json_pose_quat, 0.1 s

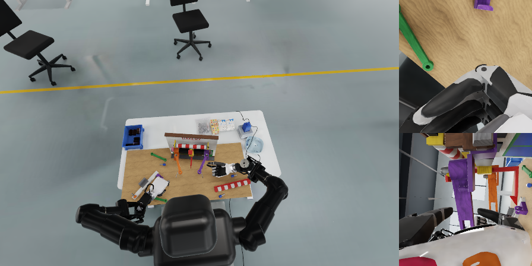R 395 -86 207, 29 94 19, 9 17 -98, 33, tips -25 117 189, -27 170 196, -32 130 140, -50 131 137, -69 135 136. L 268 181 125, 5 -23 -97, 84 -51 16, 23, tips 25 124 189, 26 169 194, 33 132 138, 50 134 137, 68 137 134. Camera 8 -25 1314, 49 -1 -87, -2 -100 0
{"right": {"position": [0.395, -0.086, 0.207], "rotation": [0.760, -0.631, 0.085, -0.126], "gripper": 0.033, "thumb": [-0.025, 0.117, 0.189], "index": [-0.027, 0.170, 0.196], "middle": [-0.032, 0.130, 0.140], "ring": [-0.050, 0.131, 0.137], "little": [-0.069, 0.135, 0.136]}, "left": {"position": [0.268, 0.181, 0.125], "rotation": [0.112, 0.869, 0.480, -0.036], "gripper": 0.023, "thumb": [0.025, 0.124, 0.189], "index": [0.026, 0.169, 0.194], "middle": [0.033, 0.132, 0.138], "ring": [0.050, 0.134, 0.137], "little": [0.068, 0.137, 0.134]}}

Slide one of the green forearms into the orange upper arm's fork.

{"right": {"rotation": [0.761, -0.631, 0.084, -0.126], "gripper": 0.039, "index": [-0.026, 0.169, 0.196]}, "left": {"position": [0.222, 0.212, 0.077], "rotation": [0.085, 0.821, 0.558, -0.086], "gripper": 0.030}}
